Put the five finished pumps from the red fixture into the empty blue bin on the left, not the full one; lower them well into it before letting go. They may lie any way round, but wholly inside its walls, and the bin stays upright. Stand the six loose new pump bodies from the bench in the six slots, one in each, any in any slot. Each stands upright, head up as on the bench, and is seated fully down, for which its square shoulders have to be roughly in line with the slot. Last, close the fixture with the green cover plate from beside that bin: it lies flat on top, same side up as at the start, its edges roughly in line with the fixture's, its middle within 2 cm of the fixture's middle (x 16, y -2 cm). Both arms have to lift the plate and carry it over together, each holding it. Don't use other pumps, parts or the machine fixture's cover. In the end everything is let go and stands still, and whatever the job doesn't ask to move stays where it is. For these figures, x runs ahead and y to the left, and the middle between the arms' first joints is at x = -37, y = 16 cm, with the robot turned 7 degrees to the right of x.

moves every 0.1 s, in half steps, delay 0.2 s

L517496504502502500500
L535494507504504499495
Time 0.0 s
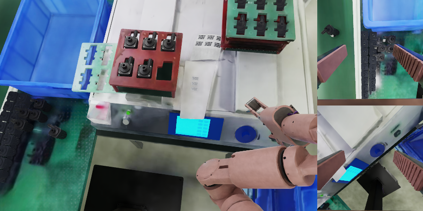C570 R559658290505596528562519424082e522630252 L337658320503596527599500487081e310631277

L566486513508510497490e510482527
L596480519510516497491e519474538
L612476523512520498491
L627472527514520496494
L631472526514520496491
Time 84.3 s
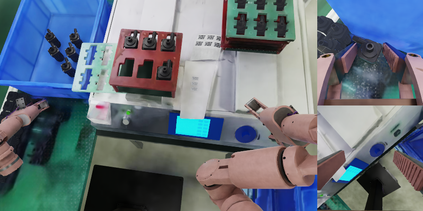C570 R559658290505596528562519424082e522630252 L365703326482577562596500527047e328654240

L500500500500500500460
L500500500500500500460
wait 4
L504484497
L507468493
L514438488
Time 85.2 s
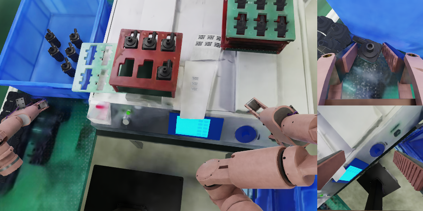C570 R559658290505596528562519424082e522630252 L365701325482577561596501528047e331653240

L518412483
L536394481502506500490
L550382481502512500490
L572396484502524498490
L593410487501536496490
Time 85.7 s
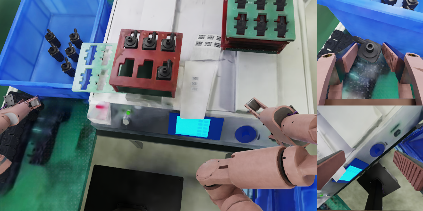C570 R559658290505596528562519424082e522630252 L374675320486576563598502520047e341651246

L600426492500542498490
L606436495500544498490
L605438500502546498490e556472525
L604436504502546500490e556468527
L602436506500544500490
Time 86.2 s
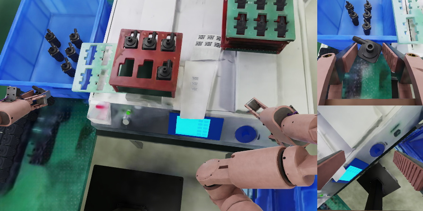C570 R559658290505596528562519424082e522630252 L399658318510577563598501482047e355645256

L603430512500544498490
L601430516500544498490
L598430519500544498490
L598430523500542498490e520430572
L598432525502542500490e512422575
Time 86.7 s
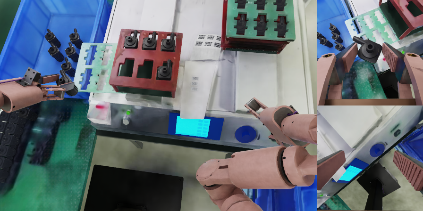C570 R559658290505596528562519424082e522630252 L427641321537577552581500442047e367632267

L601438526502542500490
L608448521500540500490
L612460519500538500490
L616466518502538500490e516408542
L607480511500532500490e517412532
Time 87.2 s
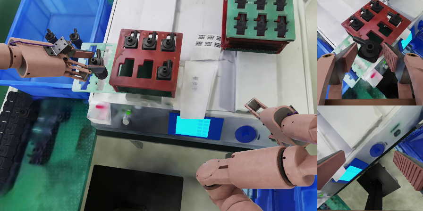C570 R559658290505596528562519424082e522630252 L457627327554577533551500414047e374611281

L596488511500526500490
L568494507500518500490
L541494502502510500490
L520496501
L504498499
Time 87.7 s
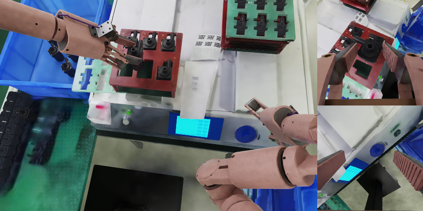C570 R559658290505596528562519424082e522630252 L479624329561577520531501405047e379594285

hold
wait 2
L502510500498498498490
L504520499498496498490
L504532497498494498490
L504540497497494496490
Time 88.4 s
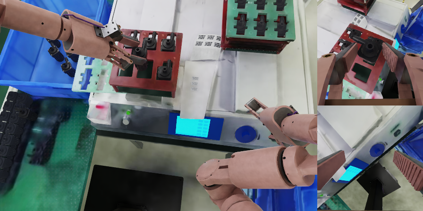C570 R559658290505596528562519424082e522630252 L480627329561577520533499406047e379595284

L502550498
L500554498e482528504
L500552498e481522507
L496550503
L498538500
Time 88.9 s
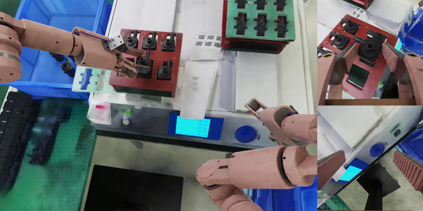C570 R559658290505596528562519424082e522630252 L481640328562576521535498406047e377603283

L500530498
L500522498
L500516500
L500508500e493496509
Le493492509
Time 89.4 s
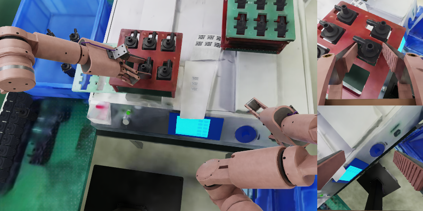C570 R559658290505596528562519424082e522630252 L481646328562576521535498406047e376606283

hold
hold
hold
L500500500500500500514
L500498500500500500514
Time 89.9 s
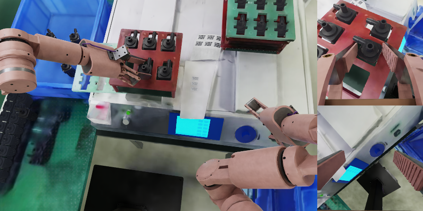C570 R559658290505596528562519424082e522630252 L481647328562576521534498406047e375606284

L500498500500500500513
hold
hold
hold
L496482499
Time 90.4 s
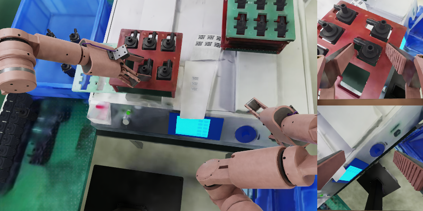C570 R559658290505596528562519424082e522630252 L480646328562576521534498406060e374606284

L490466497
L475456495500494500500
L461454493500488500500
L430484492502476500500
L404510489502464500500
L391530485500458502500
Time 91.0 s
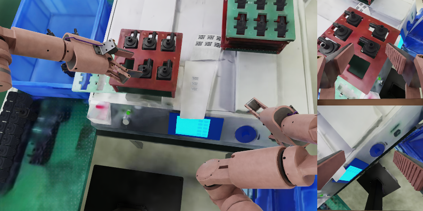C570 R559658290505596528562519424082e522630252 L468637327558576531549498413060e370611284

L387534485500456502500
L389538485500458500500e462562473
L389538485500456500500e465558468
L389544485500456502500
L391546485500456502500
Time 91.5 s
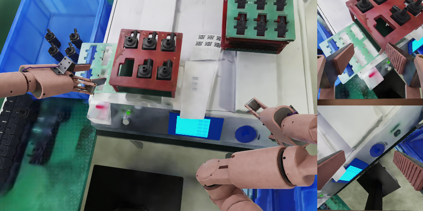C570 R559658290505596528562519424082e522630252 L436646324538576553581500442060e360629276

L393552485500456500500
L395556486500456500500e477554439
L395562488498454502500e480552432
L399564488498454500500
L399564488500454500500
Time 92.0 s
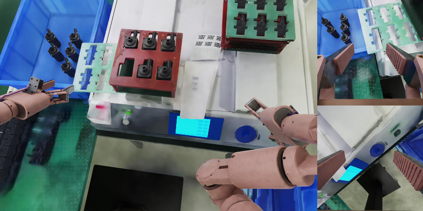C570 R559658290505596528562519424082e522630252 L407660321511575565599500483060e352642262

L395568488498454502500
L397566486500456502500e470534429
L395564484502456502500e471532423
L392564477500456500500
L392560477502456502500
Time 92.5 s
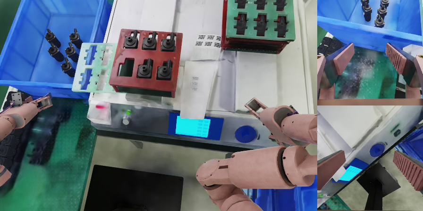C570 R559658290505596528562519424082e522630252 L378677318482575564596499527060e344651247

L402554477503462504500
L412548476503468504500
L437532482503476504500e484506460
L460520487502486502500e496504468
L481510493500494500500
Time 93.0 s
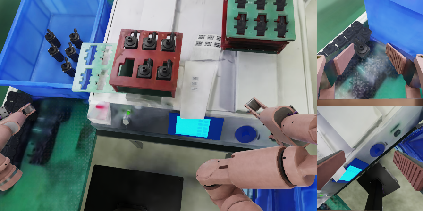C570 R559658290505596528562519424082e522630252 L356689313462572558584500554060e337654237

L494502497
L500500500
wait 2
L495516507
L492532513500502502500
L488538516
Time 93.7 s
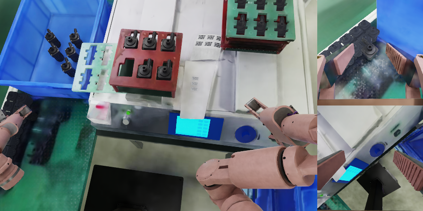C570 R559658290505596528562519424082e522630252 L354692313461572558583500556060e335654234

L486540516500502500500
L489530512
L493520507
L495514505
L496508503
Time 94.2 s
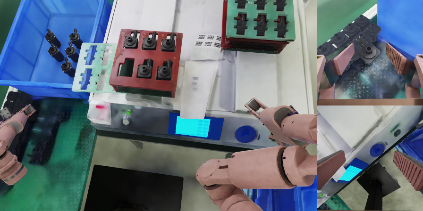C570 R559658290505596528562519424082e522630252 L351700317462572558584500555060e331654234

L498506502
L498506502
L498504502500500500460
L500502500500500500460
L500500500500500500460
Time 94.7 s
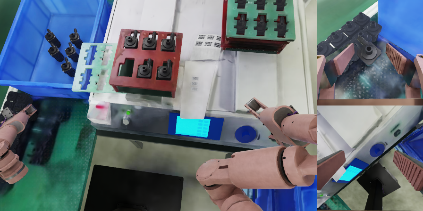C570 R559658290505596528562519424082e522630252 L351701317461572558584500555049e331654234

L500500500500500500460
L500500500500500500460
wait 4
L500484500
L500466500
L500434500
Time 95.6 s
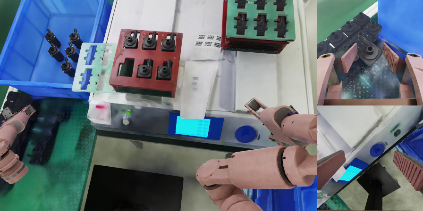C570 R559658290505596528562519424082e522630252 L350701317461572557583501555049e332654235

L502408502
L519390505502508500490
L533378506502514500490
L566396507502526498490
L592414511501538496490
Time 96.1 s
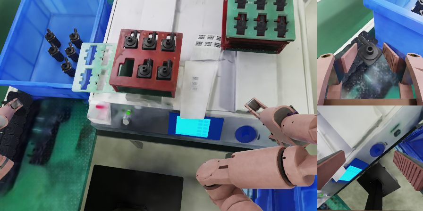C570 R559658290505596528562519424082e522630252 L355672317465572561588502548049e340652243

L603432512502544498490
L611444513502546498490e558484508
L609446511500544500490e563482503
L608448509500542498490
L609446513500542498490
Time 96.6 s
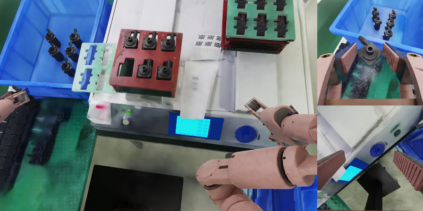C570 R559658290505596528562519424082e522630252 L384656320494572569600501508049e354647252

L611442513500542500490
L613438515502540500490
L609438517502536498490
L609440517500536498490
L614440519500536500490
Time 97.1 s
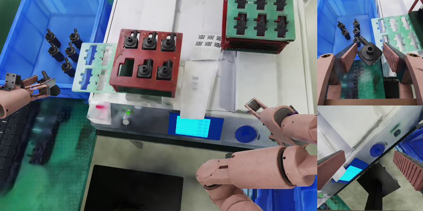C570 R559658290505596528562519424082e522630252 L411642323519572567596501472049e366637261

L614446521500536498490e523438561
L614450519500536498490e509438567
L610454523502536500490
L614458523502538498490
L601468518500534498490e505436548
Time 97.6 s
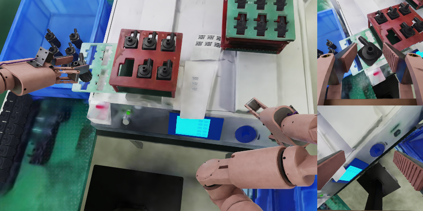C570 R559658290505596528562519424082e522630252 L447628328544572553577500437049e374620274

L591474518500530500490e499434551
L563480516500520500490
L538488509500512500490
L519492503500506500490
L502496502e493492511
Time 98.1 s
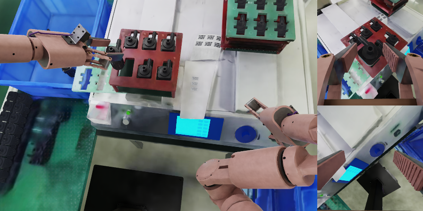C570 R559658290505596528562519424082e522630252 L465623332555572542562499422049e376609281

Le491496509
hold
hold
hold
L502510500
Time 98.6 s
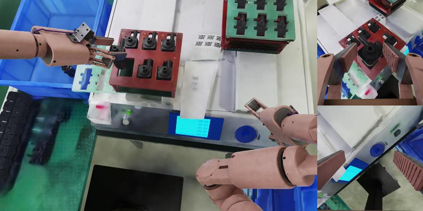C570 R559658290505596528562519424082e522630252 L466623332555573542562498421049e375608283

L504520499502500498490
L502534500
L502546500e476526503
L502552500e474526504
L498556502
L498556498
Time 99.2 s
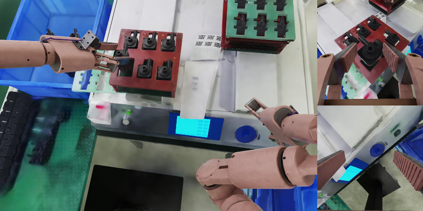C570 R559658290505596528562519424082e522630252 L467632332556571542562498421049e372613282

L498552498
L498542500
L498532500
L500522500e484508504
L500518498e487506506
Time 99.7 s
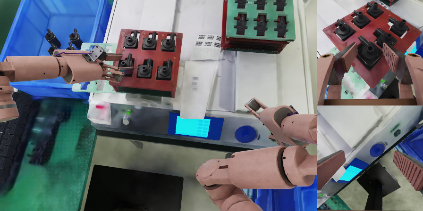C570 R559658290505596528562519424082e522630252 L467643332556571542562498421049e369619280

L498510500
hold
hold
hold
L500500500500500498514
